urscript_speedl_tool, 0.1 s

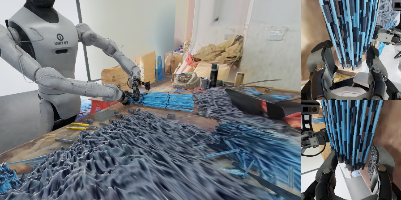R -146 431 1085, 42 48 77, -12 87 -47, 53. L -122 429 1195, 3 47 -88, -6 -88 -47, 53. Camera 473, 0 37 93, 100 0 0

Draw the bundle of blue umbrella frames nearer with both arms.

speedl(in_tool([0.005, 0.014, 0.001, 0.03, 0.00, 0.03]), a=5) # right
rq_move(227) # right
speedl(in_tool([0.001, -0.004, -0.006, 0.03, 0.01, -0.02]), a=5) # left
rq_move(229) # left
